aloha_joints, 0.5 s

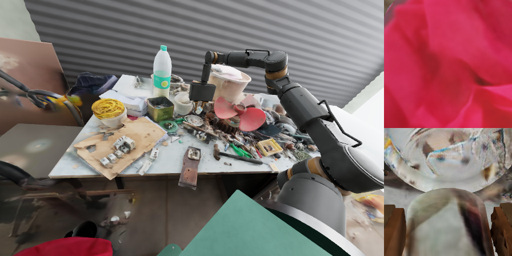R joints 30 51 133 38 -50 83 15, 605 -578 112, -13 6 -99, -43 -90 0, 29. L joints -84 -90 104 -102 18 46 -23, 470 419 -344, 58 0 -81, 4 -100 3, 72. Base. Head -42 45. Camera 178 -33 511, 49 -61 -63, -65 -73 21
[-1.471, -1.579, 1.822, -1.775, 0.312, 0.794, -0.398, 1.00, 0.517, 0.899, 2.313, 0.655, -0.867, 1.456, 0.257, 0.41, 0.000, 0.000, 0.000, -0.741, 0.779]

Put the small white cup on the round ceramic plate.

[-1.471, -1.579, 1.822, -1.775, 0.312, 0.794, -0.398, 1.00, 0.461, 0.910, 2.321, 0.607, -0.852, 1.463, 0.230, 0.32, 0.000, 0.000, 0.000, -0.739, 0.778]
